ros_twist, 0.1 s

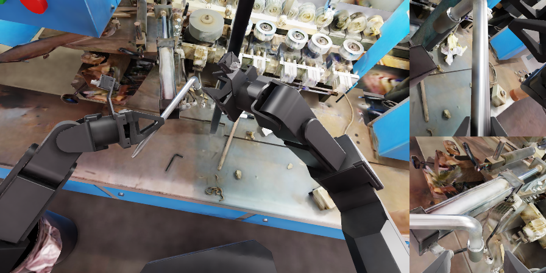R 540 -22 382, 73 54 -41, 67 -69 29, 39. L 484 107 337, 25 -93 -28, -59 -37 72, 14. Camera 230 88 766, 42 -16 -89, -18 -98 9

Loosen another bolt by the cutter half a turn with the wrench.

right_twist: {linear: {x: -0.004, y: -0.006, z: 0.004}, angular: {x: 0.00, y: 0.00, z: 0.00}}
right_gripper: {position: 0.040}
left_twist: {linear: {x: 0.006, y: 0.000, z: -0.012}, angular: {x: 0.04, y: 0.10, z: 0.02}}
left_gripper: {position: 0.000}
